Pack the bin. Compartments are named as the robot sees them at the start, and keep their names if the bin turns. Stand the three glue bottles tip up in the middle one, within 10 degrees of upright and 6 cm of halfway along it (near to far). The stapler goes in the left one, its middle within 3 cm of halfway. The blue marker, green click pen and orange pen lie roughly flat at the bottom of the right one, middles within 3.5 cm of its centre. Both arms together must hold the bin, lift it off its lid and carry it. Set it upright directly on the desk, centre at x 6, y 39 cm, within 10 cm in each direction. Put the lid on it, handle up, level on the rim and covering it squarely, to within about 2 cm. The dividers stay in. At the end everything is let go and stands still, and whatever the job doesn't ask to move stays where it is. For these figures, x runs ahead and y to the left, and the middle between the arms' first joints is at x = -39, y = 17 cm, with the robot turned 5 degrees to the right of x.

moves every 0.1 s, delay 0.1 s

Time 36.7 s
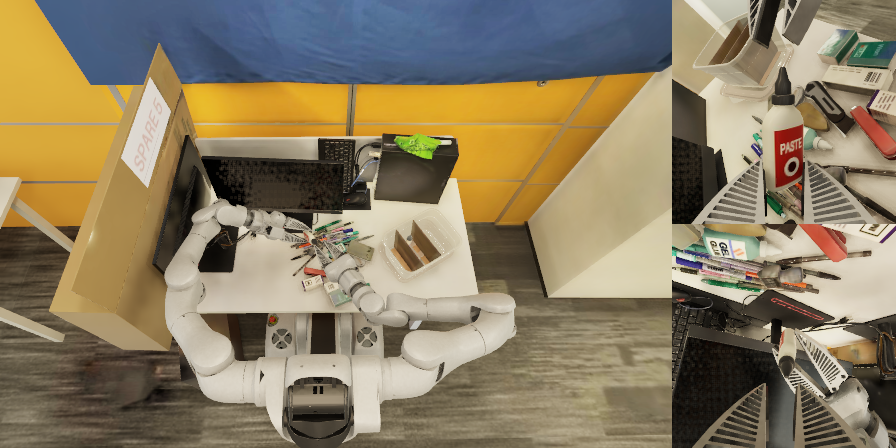C560 R490815411451535580417508445026e612760320 L478835430577563508461557427036e402745355

hold
hold
hold
hold
hold
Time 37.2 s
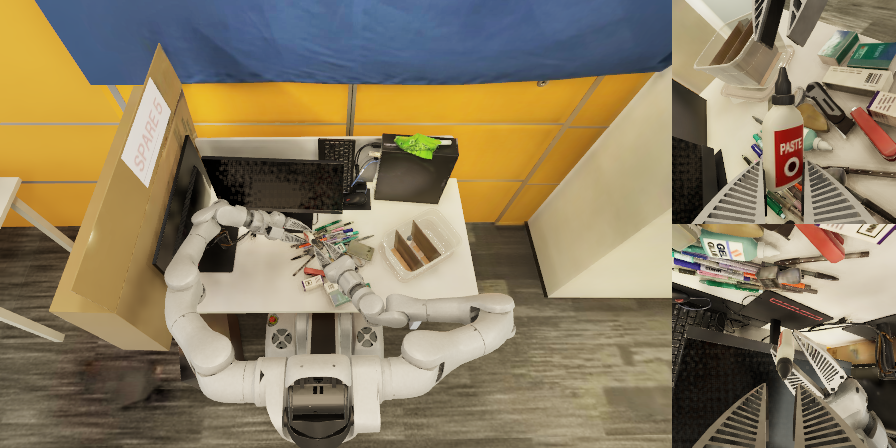C560 R490815410451535580417508445026e611761320 L479835430578563508462557427036e401745355

hold
hold
R496508506500500500510
R493513510499500499510
R491513510499500499505
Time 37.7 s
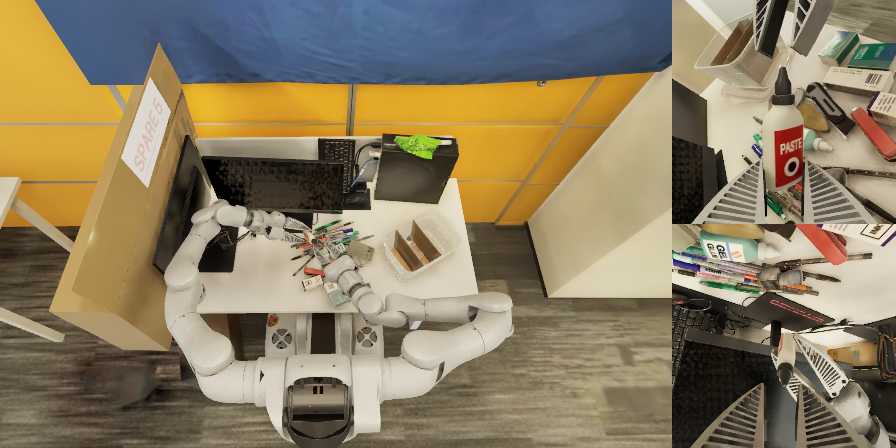C560 R489818412451535580417508445032e610762321 L479835430578562508462557427036e401745355

R492509510
R496506506
R496503506
R496502508
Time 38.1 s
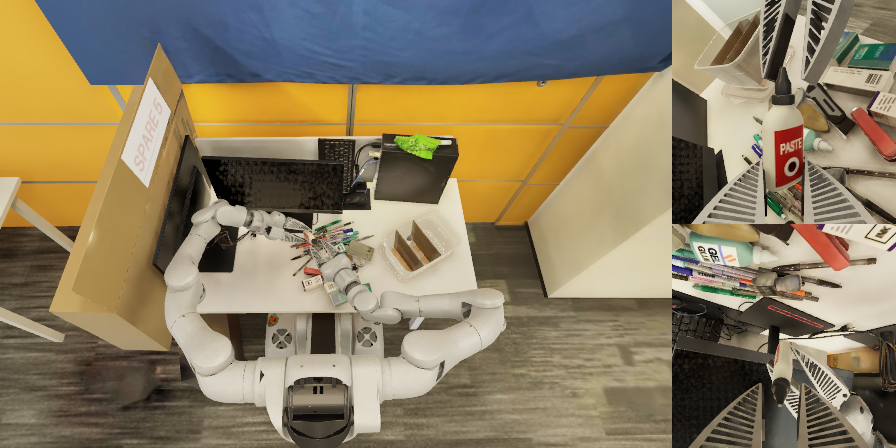C560 R487822414451536580417509445034e607764325 L479835430578562508462557427036e401745355

R496501508
R496500506
R496500506
R496500506
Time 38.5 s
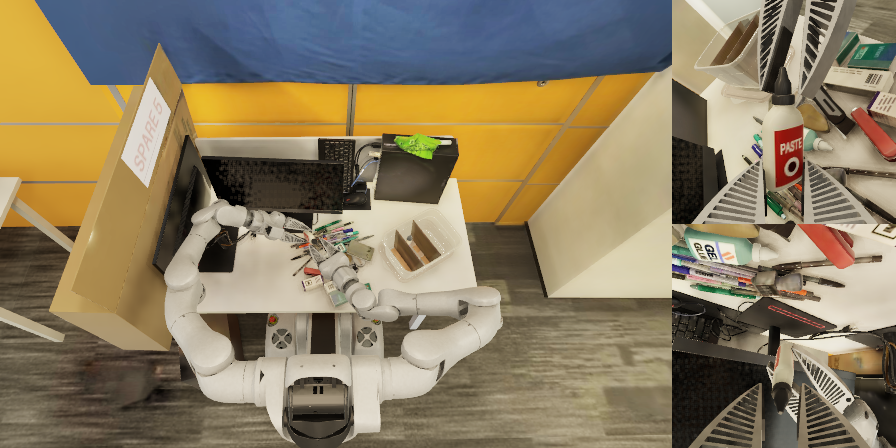C560 R486823417451536580417509445034e606765327 L479835430578562508462557427036e401745355

R496500506
R497500505
R498499503
R499498502
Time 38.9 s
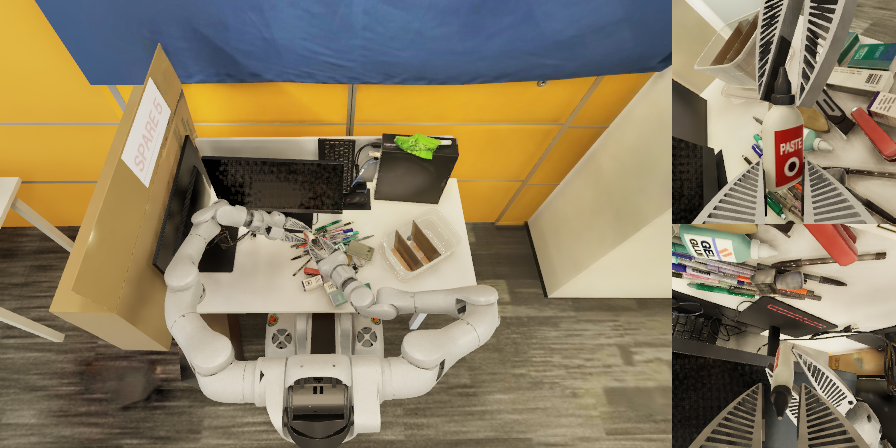C560 R485823418451536580417509445034e605766328 L479835430578562508462557427036e401745355

R499498502
R499498502
hold
hold
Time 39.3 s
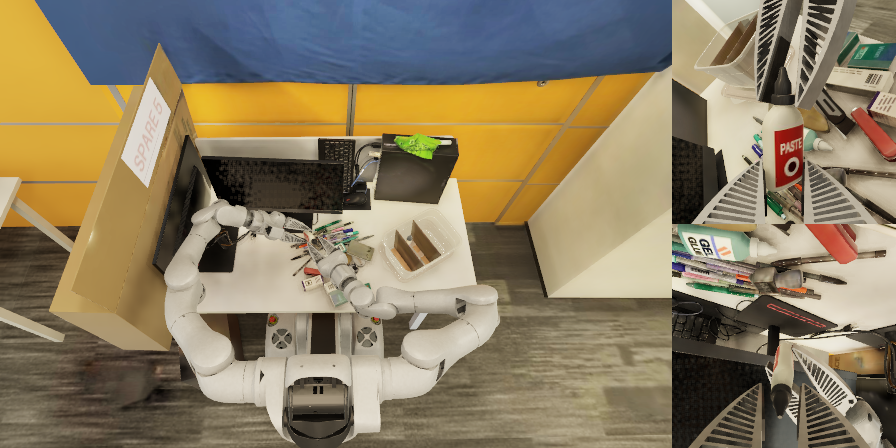C560 R484823418451536580417509445034e605766328 L479835430578562508462557427036e401745355

R500500500500500500495
R500500500500500500495
R500500500500500500492
R500500500500500500492
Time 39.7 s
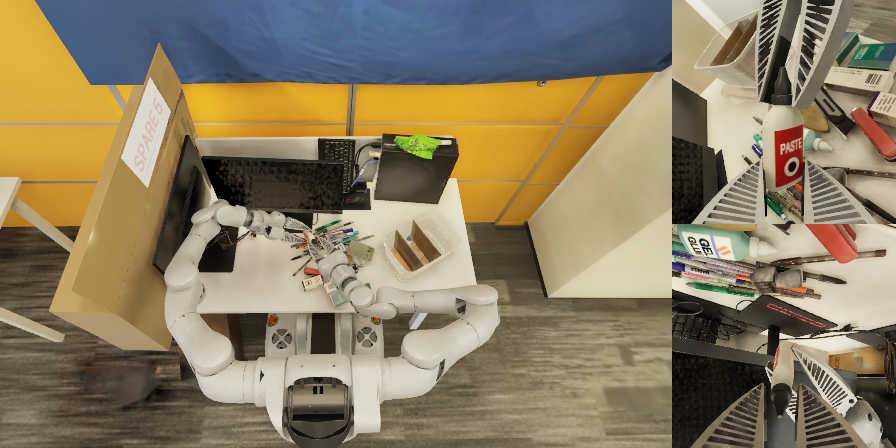C560 R484823418451536580417509445029e605766328 L479835430578562508462557427036e401745355

R500500500500500500492
R500500500500500500492
R500500500500500500492
R500500500500500500492
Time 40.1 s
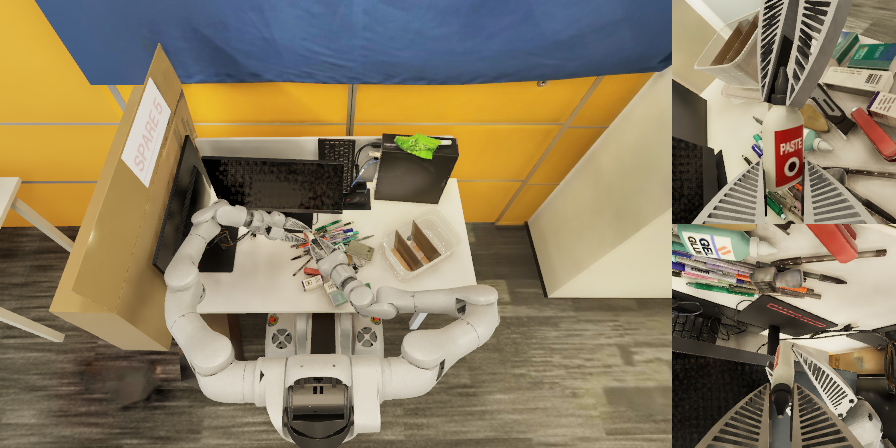C560 R484823419451536580417509445020e605766328 L479835430578562508462557427036e401745355

R500500500500500500495
R500500500500500500495
R500500500500500500506
hold
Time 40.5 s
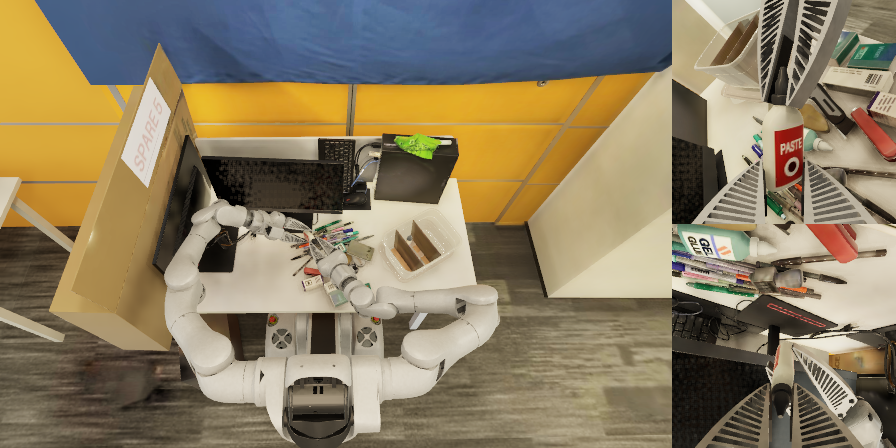C560 R484823419451536580417509445020e605766328 L479835430578562508462557427036e401745355

hold
hold
L500500500500500500519
L500500500500500500519
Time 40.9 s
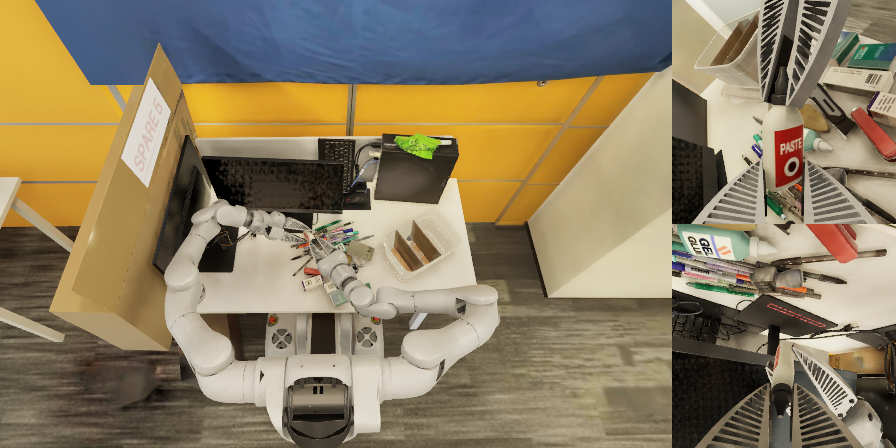C560 R484823419451536580417509445020e605766328 L479835430578562508462557427040e401745355

L500500500500500500512
hold
hold
hold
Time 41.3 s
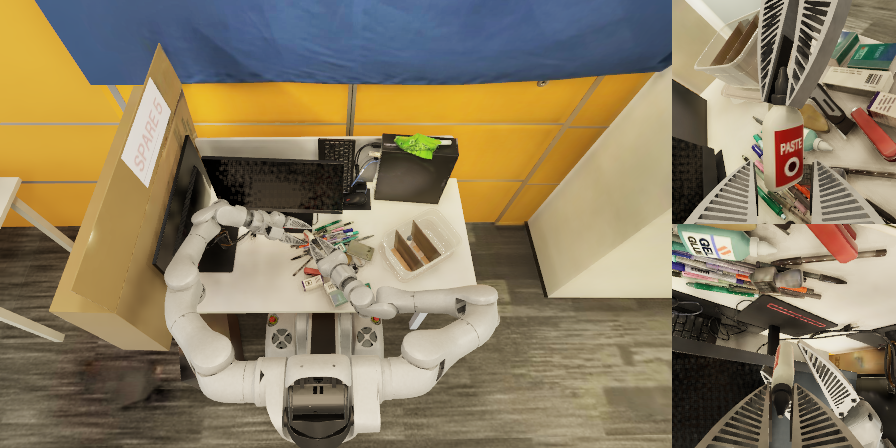C560 R484823419451536580417509445020e605765328 L479835430578562508462557427054e401745354

hold
R505493493 L488491499501501501500
R509487487 L477481498502501501500
R512484485 L471475500503501501500
R508490491 L480484501
R517490501496500497500 L495495502507506503500
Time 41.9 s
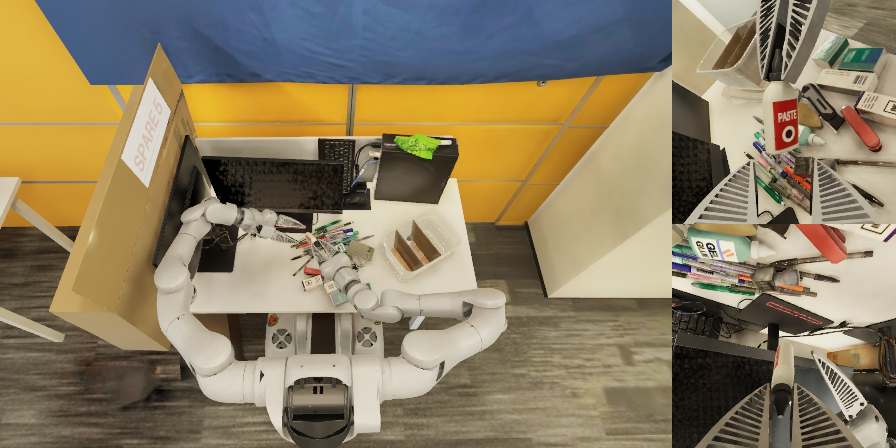C560 R487819414451536579417507445020e609762324 L471829429577563508460558429054e396742352

R528488505493500495500 L503500500512511506500
R534483516493501495500 L509502500514513506500
R535486521492501495500 L512503501513514505500
R522488516496500496500 L509502501508509503500
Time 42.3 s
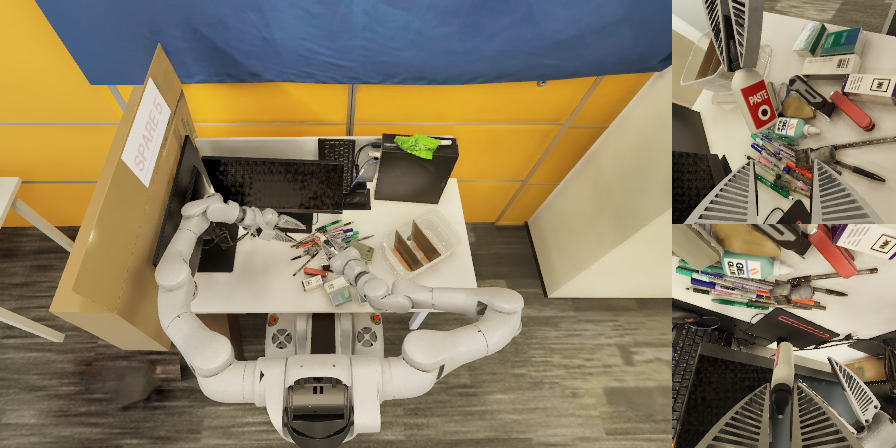C560 R497817416453548574417505444020e613754322 L471830429573568507446564445054e398740354

R522489517496501496500 L511501501508509503500e507498504
R528492518492501495500 L510505501511512506500
R522490517496501496500 L509506497507508504500
R523490517496501496500 L509503499507508503500
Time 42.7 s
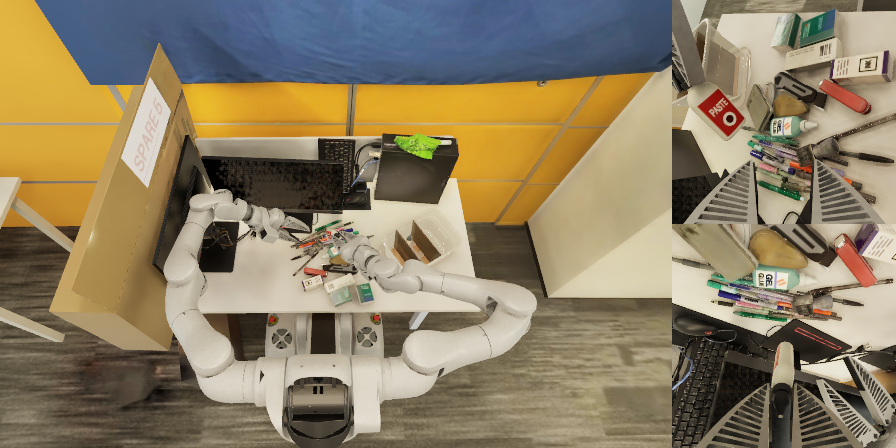C560 R506814421457558569417504445020e615747322 L475832429570571506436566462054e403739357

R528493517492501495500 L508507501510512505500
R522491516496501496500 L509503500507509503500
R522491514496500496500 L511501500507509503500
R529493513492500495500 L509506501511513505500
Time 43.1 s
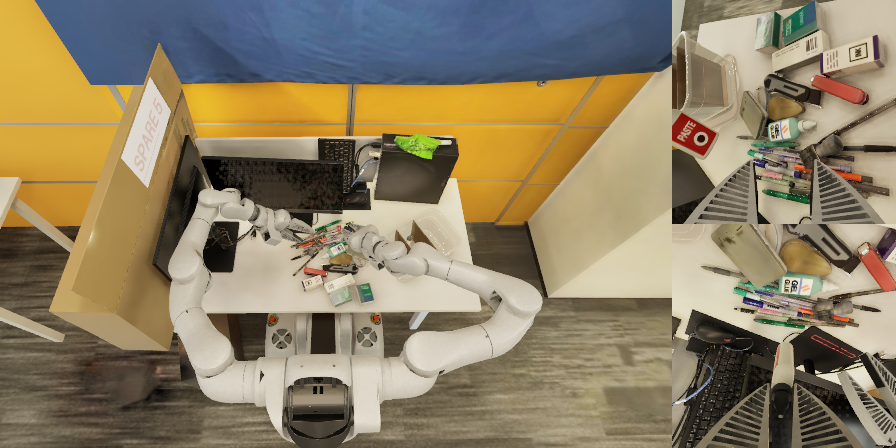C560 R515813426460566564417503445020e615742324 L478834429567574505428566478054e405739358

R523491514495501496500 L510501500507509503500
R523492511495501497500e498496507 L511500499507509503500
R530494509493501496500e497495508 L511504501510513505500e511486507
R524503503494501496500 L509502502507509503500e511485507
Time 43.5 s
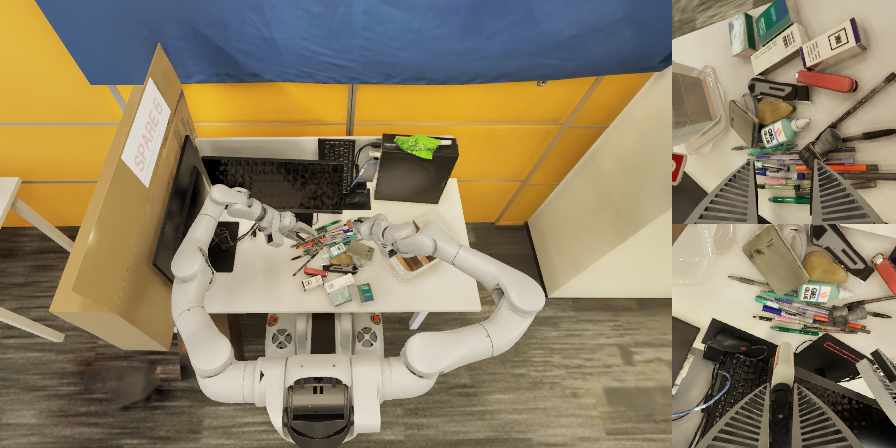C560 R525810431464573558416502445020e615738328 L481837428563578504422563497054e407737359

R523498504495500496500 L509496507508509503500
R530494506493500496500 L509502505510513505500
R524494506496501497500 L509501502507510503500
R524493503496501497500 L510501502507510503500
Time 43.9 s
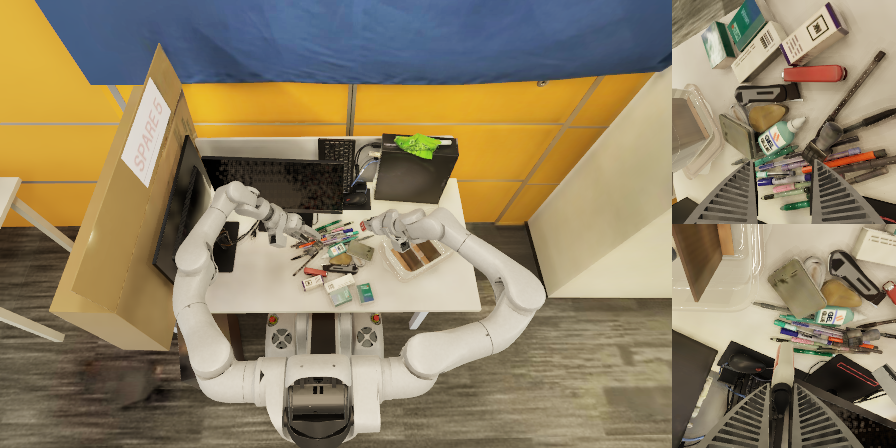C560 R535811432469580551416502446020e614736330 L484839428559581503420558516054e411733361

R531495499494501496500 L509506503509514505500
R523494502496501497500 L510501502507510503500e512488505
R523495500497500498500 L511500503507510503500
R532495498495500497500 L510500507510513504500
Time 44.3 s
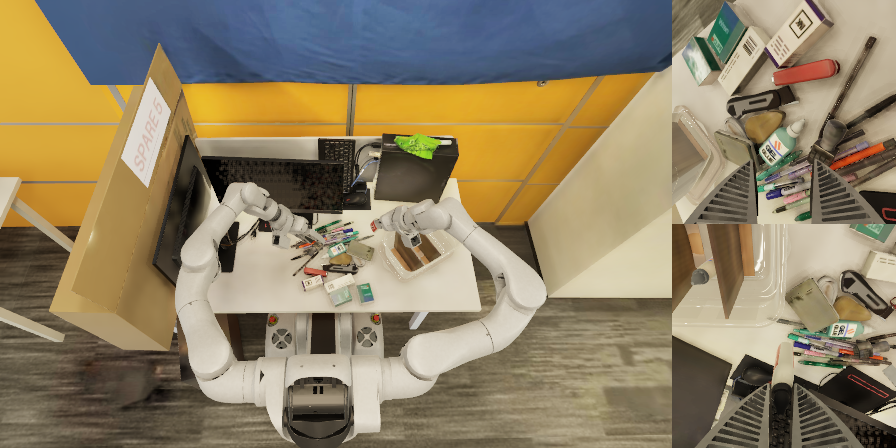C560 R544810432472585545416500446020e613734331 L487842427555584501421552533054e415730363

R527495500497501497500 L509499504507510503500
R526495499498501497500 L509501502506511503500
R533496496496501496500 L509505503508514504500
R527496498497501497500 L510501503506510503500
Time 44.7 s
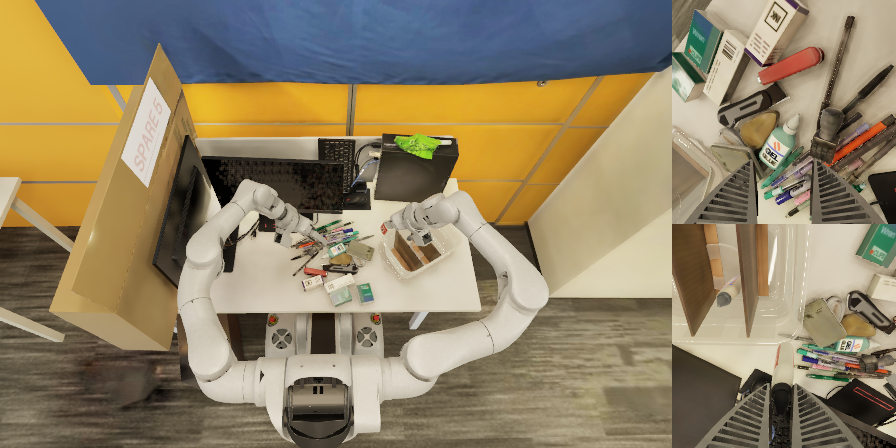C560 R555809430475589539415499447020e614732331 L490843428551586500426543551054e420728364

R525495498498501497500 L510501503506511503500
R533495495496501496500 L510505503508515504500
R526496498497501497500 L509501503506510502500
R523496498498501497500 L509500502506510502500
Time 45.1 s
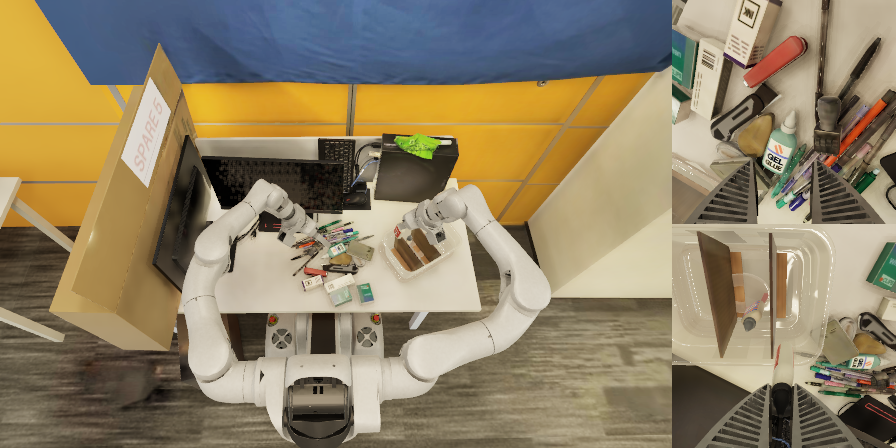C560 R565809428478591534415500448020e614731331 L494845428547588499434536566054e425726366

R526497496497500497500 L507503503506512504500
R527498496497501497500 L509502502506511503500e517494502
R517499498 L506500504504506502500
R514499498498501498500e501489498 L506497505503505501500
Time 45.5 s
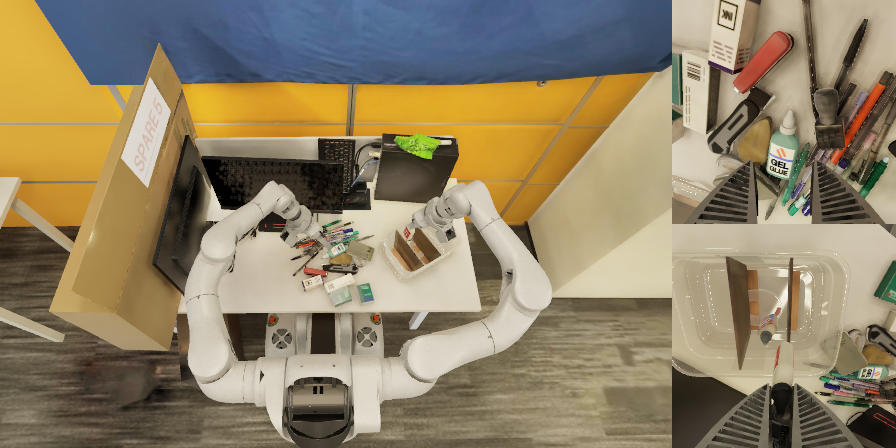C560 R573808427481593531415500448020e614729331 L496847428543590499442529577054e429725366

R516500497e501488498 L505499503503506501500
R514488507501500498500 L504500503503506502500
R512494503 L503500503503505502500
R511499499 L503500503503504501500
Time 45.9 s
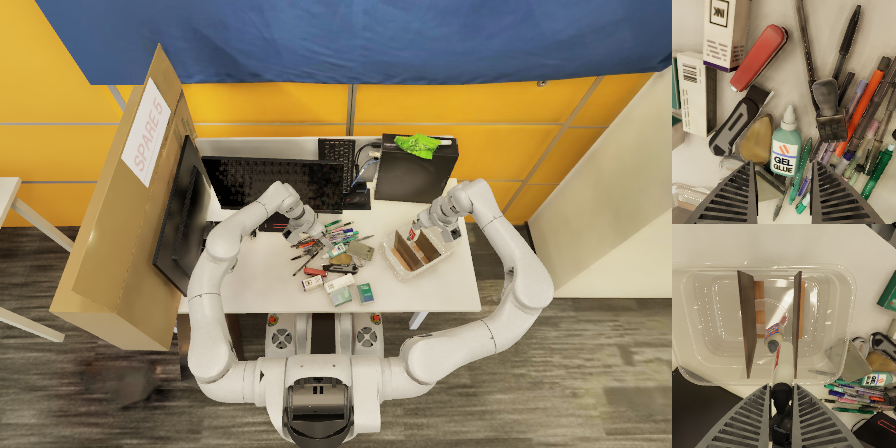C560 R577808425482594529414500448020e614726331 L498847428542591498447526581054e433724366

R510500498 L501500503502504501500
R510500498499500498500e500490499 L501500503502503501500
R509500498e499488500 L501499504502503501500
R506489507501500499500 L501500503502503501500
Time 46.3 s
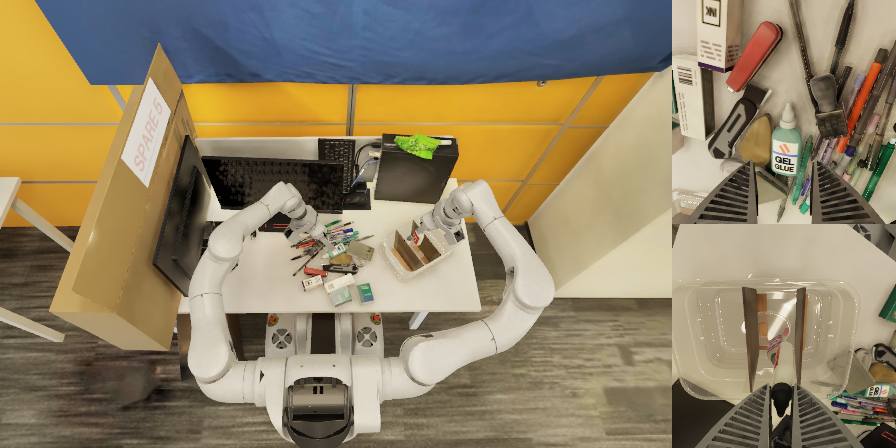C560 R581809423484595526414499448020e614725330 L499848428541591498451524584054e434724366

R505494504 L501499503502503501500
R507499502 L500499503
R505500500 L500499503
R504500500 L499499504
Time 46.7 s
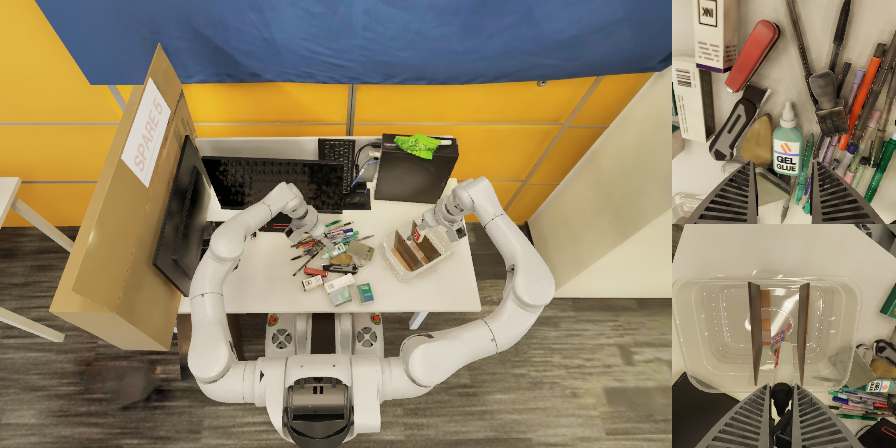C560 R581807424483595526414499448020e614723330 L500848428540592498453523585054e435724366

R504500500 L499499503
R504500500 L498499503
R503500501 L499499502
R502500500
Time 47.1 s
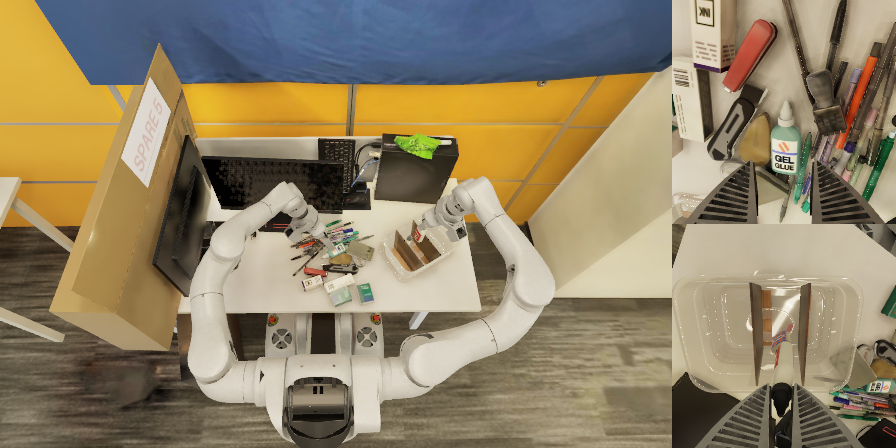C560 R582807425484595526414500448020e614723330 L499848428540592498453522586054e435724366

hold
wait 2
R502515499500501499500 L502504499504500502500
R502530498501501498500 L504508498508500505500
R497540495 L505508494507499505500
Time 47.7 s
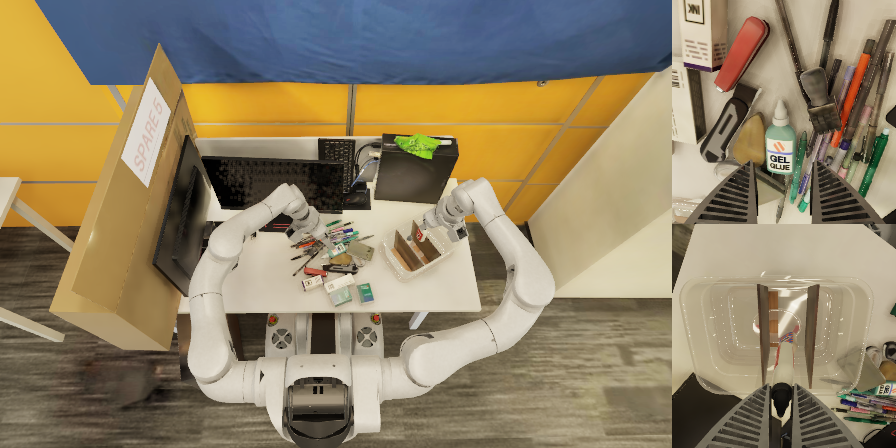C560 R584810425487595528414503449020e614724330 L500849429537593503453516587054e434724366

R496529495 L503505494504499503500
R496528496 L503508493504500503500
R496534498 L505511494506499504500
R496540497e499508501 L507513492507499504500
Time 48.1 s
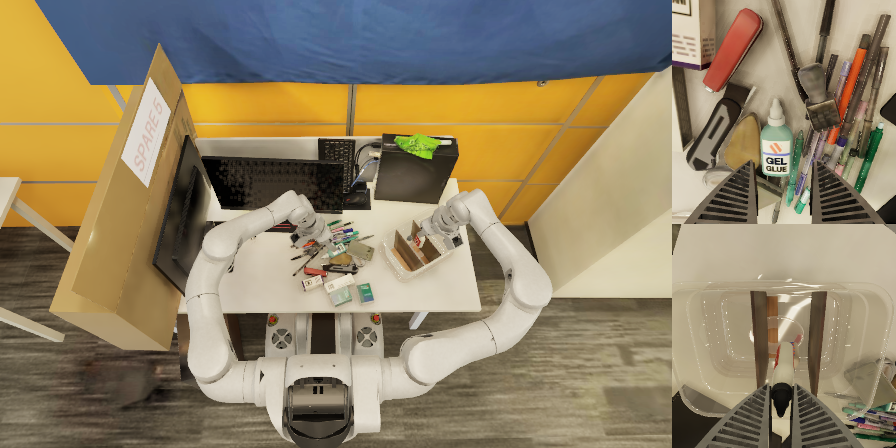C560 R584822425487595528414504449020e615728329 L501851429531594513452504588054e430724366

R497528498e499503501 L504510491504500503500
R496519503 L503511492
R496519504 L503511497500500501500
R497524498 L504512498
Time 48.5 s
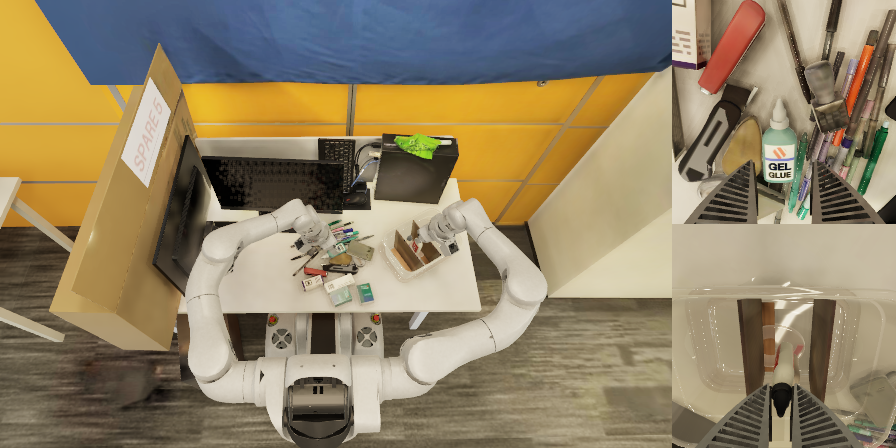C560 R584833425487595528414503449020e615731329 L503855428528594519452497587054e430726366

R497521498 L503510498501500501500
R497517499 L502509499
R497514499 L503507497
R498511499 L502508498
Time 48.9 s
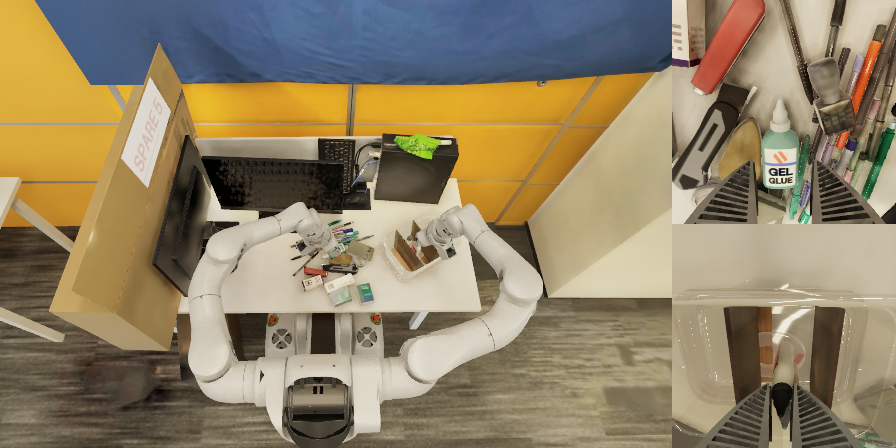C560 R583840424487595528414503449020e614733329 L504858428526594520452495587054e432728366

R498509498 L502508499
R498507499 L502508499
R498506499 L502507498
R498506499 L502507498
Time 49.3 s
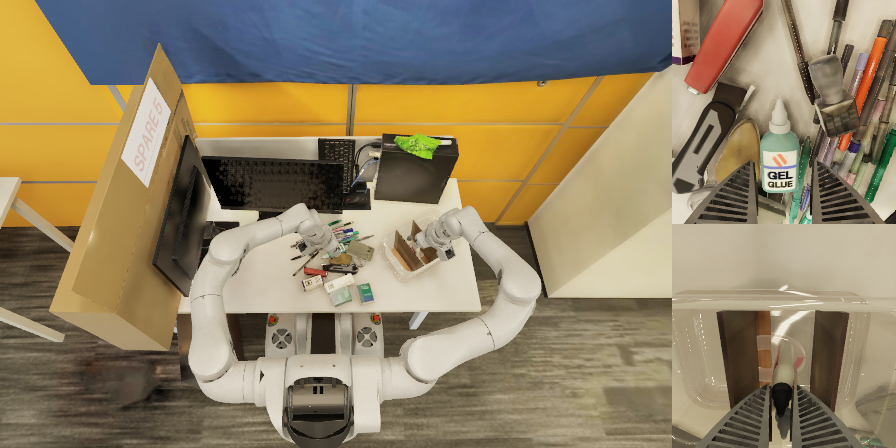C560 R583843424486595528414503449020e614734329 L505860429526594520452495587054e433730366

R498507499 L502507498
R499507499 L502508498
R499505499 L502506498
R498503499 L501503498
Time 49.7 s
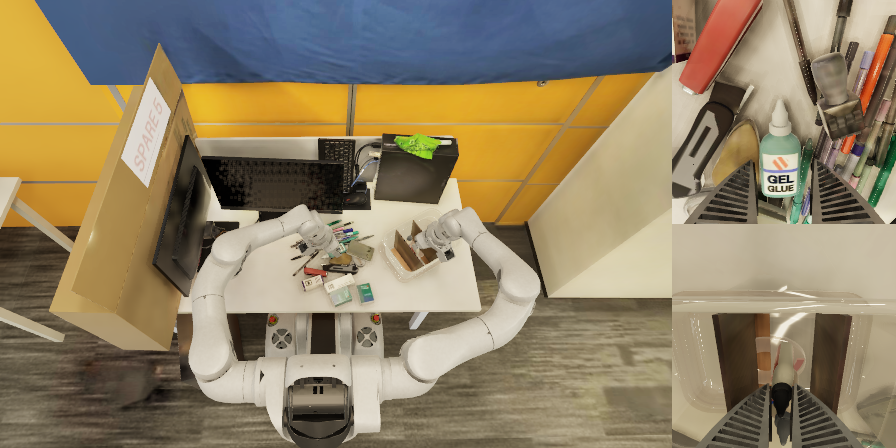C560 R583844424486595528414503449020e614734329 L505862429526594520452495587054e434731366

R498502500 L500502498
R498502499 L500502497
R498501499 L500502498
R498501500 L500502498
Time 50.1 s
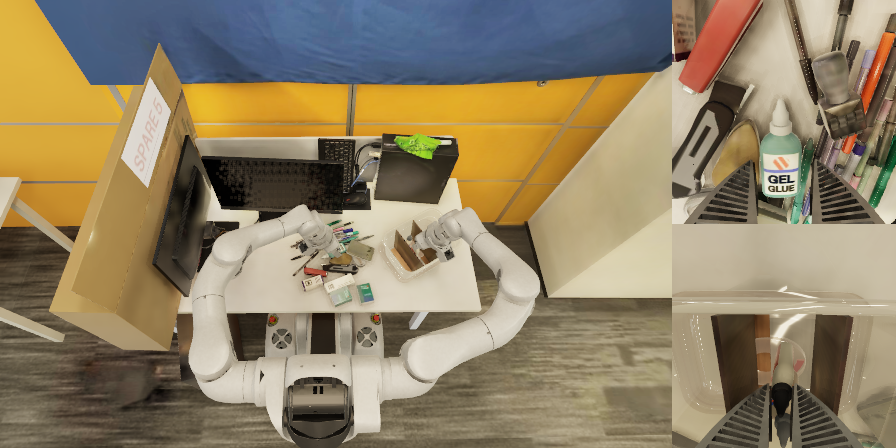C560 R583845424486595528414503449020e614734329 L505862429527594520452495587054e435731366

L500502498
L500502498
L500502498
L500502498
L500501498
L500501498
L500502498
L500502498
L500501498
R500500500500500499514 L500501498500500500495
R500500500500500499509 L500501498500500500495
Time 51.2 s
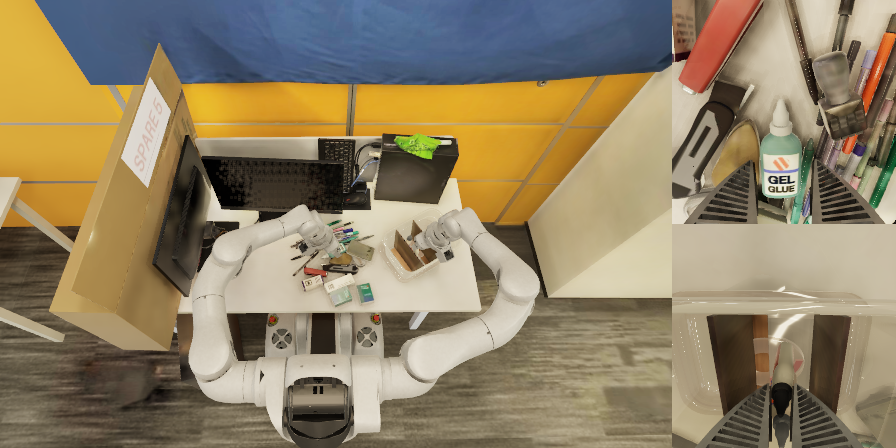C560 R583845424486595528414502449022e614735330 L505862429527594520452495587053e435731366

L499502499500499500492
L499501500500499500492
L498502499499500500492
L498502499499500501492
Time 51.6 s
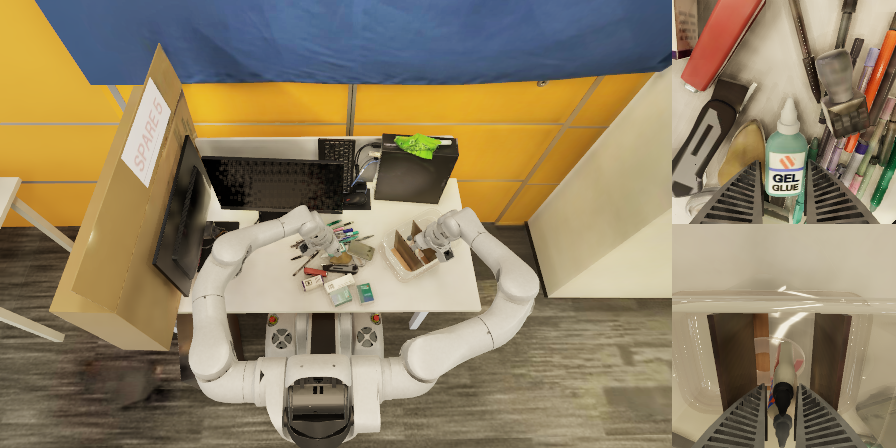C560 R583845424487595528414503449028e614734330 L506862429527594520452495587042e434731366

L498501499500500501492
L498501498500500501492
L498501498499500500492
L498501498499500500495
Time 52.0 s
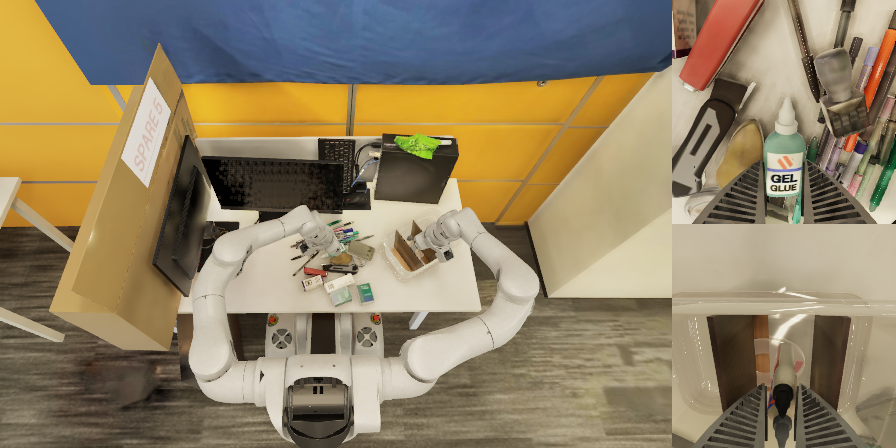C560 R583845424487595528414503449028e614734330 L506862429527594520452495587036e435731366

L498501499500500501495
R500484500 L496478500499497500506
R500468500 L495455500499495498500
R499458504 L493459505498489495500
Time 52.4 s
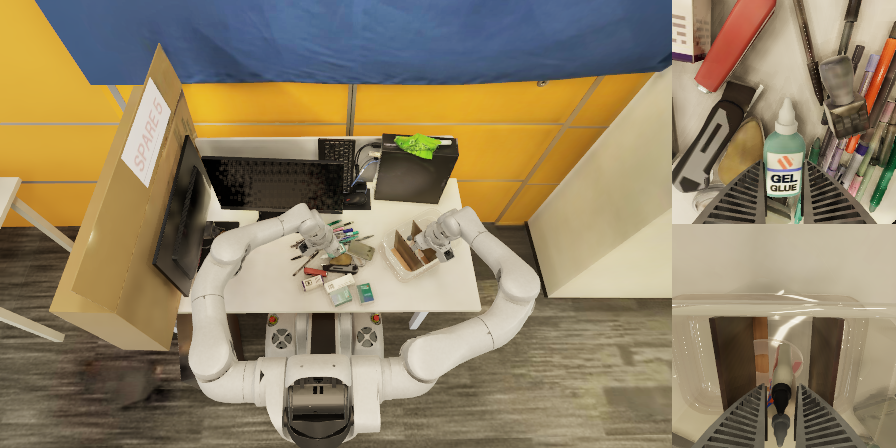C560 R583842423487595527414503449028e614733330 L506857428527594519450497586036e433730366

R499459504 L488477504497485494500
R499473503 L490491502497490496500
R490477505503500502500 L491496499496489495500
R480474506504499503500 L493494499495485493500
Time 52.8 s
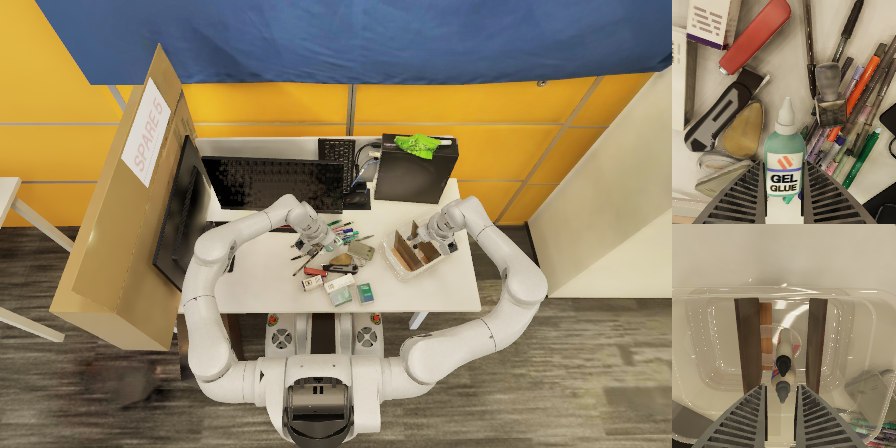C560 R582829424487595528414503449028e614729329 L503848429531593520436504577036e424726365

R487480506503499501500 L492498500497490496500
R483487507504500501500 L493497500497490495500
R472488509505500503500 L495493499495485493500
R478491508504499502500 L493496500496489495500
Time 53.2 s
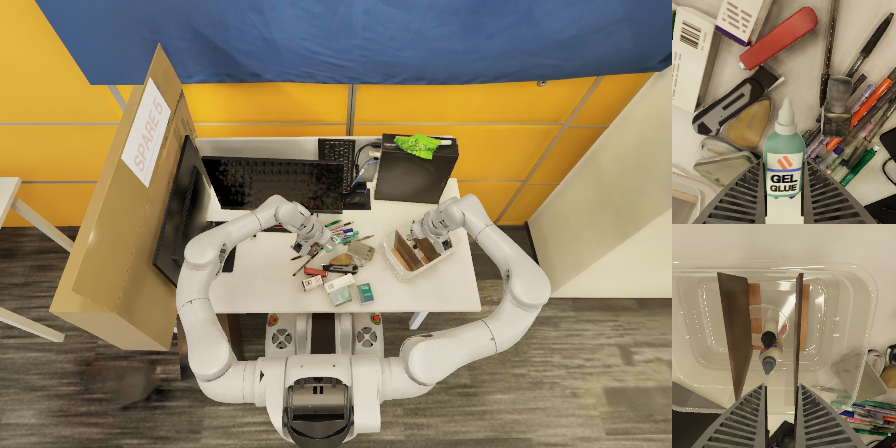C560 R574823426484593532414503449028e615728329 L500846428535592521424514564036e417729364

R479493507504499502500 L493497500496490495500
R470491509505499503500 L493493500495486493500
R478493507504499502500 L494496501497490495500
R477493506504499502500 L493497501496489495500e485510493
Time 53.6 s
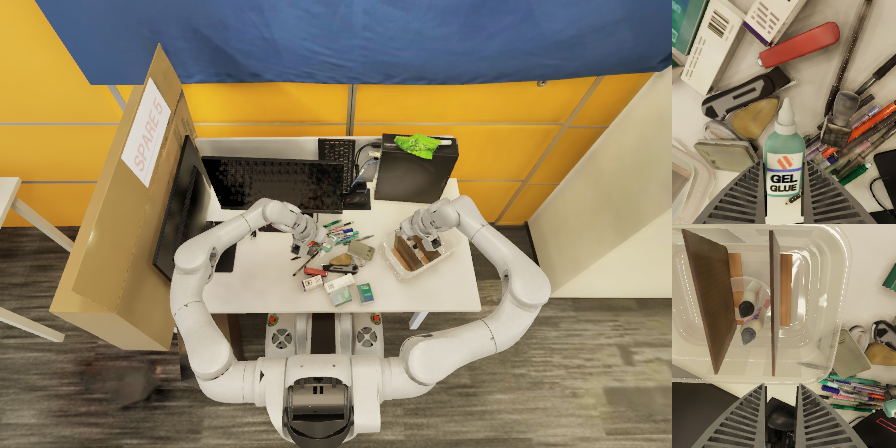C560 R564819428481591537415503448028e615728329 L497844428538590521417524550036e410731361

R470491508506500503500 L493493499494485493500
R477494507504500503500 L492498498495490495500
R477494506504499503500 L492498500495490495500
R470491508505499503500 L494493500494486493500
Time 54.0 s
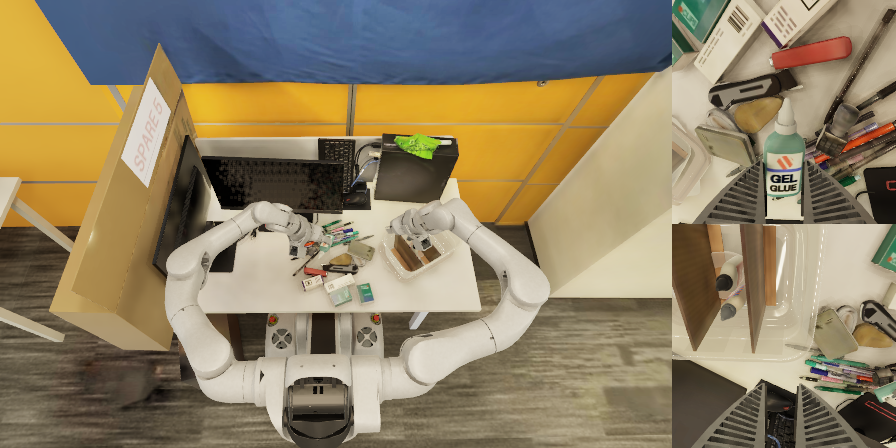C560 R554817430477588542415503447028e614728329 L495843427542588521412534534036e404734358

R477494505504499503500 L493496501496490496500
R477495504505499503500 L492496501495490495500
R470493505507500503500 L493493500493486493500
R477495503504500503500 L493496501496490495500
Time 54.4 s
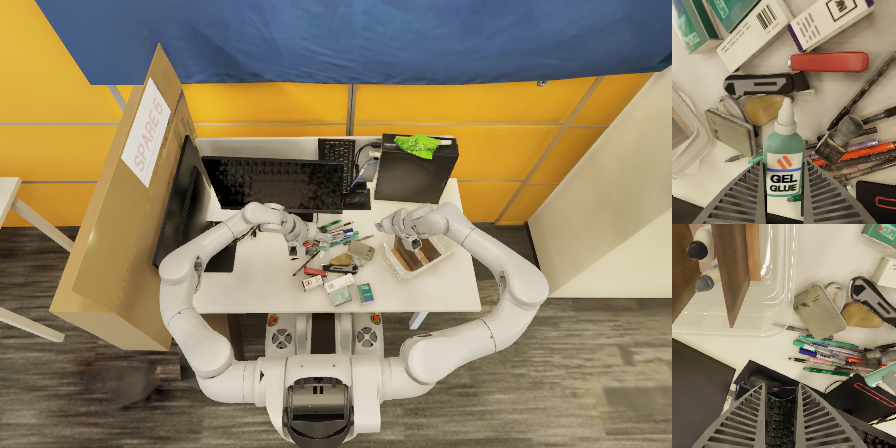C560 R544814432474584548416504447028e614729330 L493840427546586521411543516036e400735356

R476496500505499503500 L493496500495490495500
R468495500508499504500 L492493500492486493500
R476497499505499504500 L492496502495490495500
R478499496505499504500 L492497501495490495500
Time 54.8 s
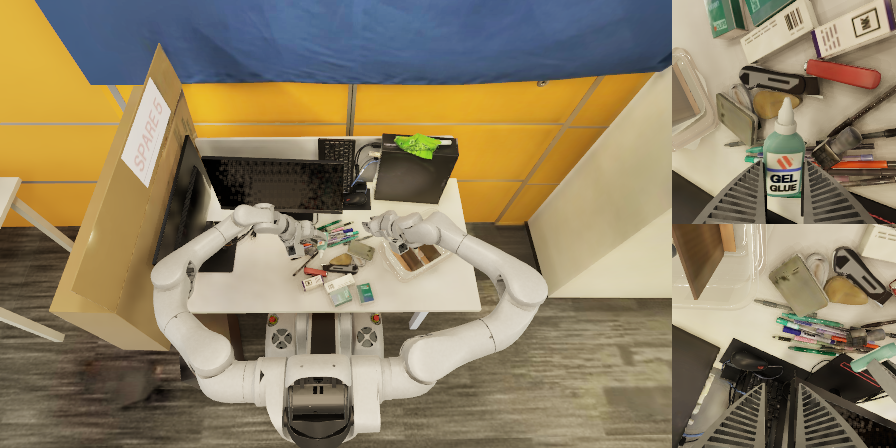C560 R533812432469579554416504446028e615731329 L490839427549584522414551498036e395737352

R471499495509499504500 L494493499492487493500
R479502494506500503500 L493496500495491496500
R479504490505500504500 L492496500495491495500e490507491
R472503489509499505500 L492493499492487493500
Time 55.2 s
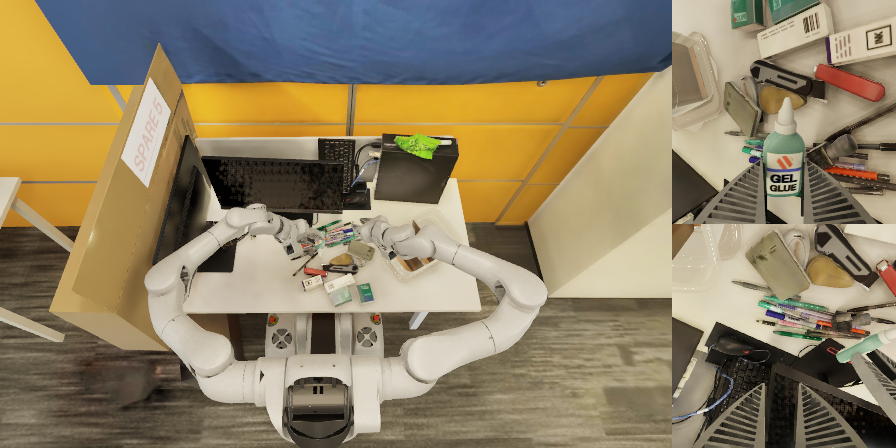C560 R523811430465572560416505446028e615734327 L488836427553582523420557483036e391738349

R479505489506499504500 L492499498493490496500
R480506487505500504500 L493497500494490495500
R475505485509499505500 L493493500492487493500
R480507485506499504500 L492497500494491495500
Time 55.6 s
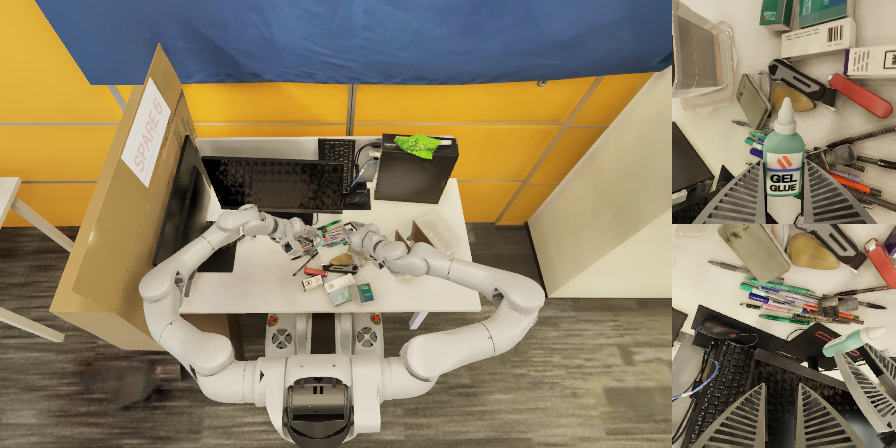C560 R513811426460562568417506445028e616738324 L486835426556579523429561464036e388740346

R481508484505500504500 L492497500493491495500
R474505483509499505500 L492493499491488493500
R479507484506499504500 L492496500494491496500
R481508484505499504500 L493497500494492496500
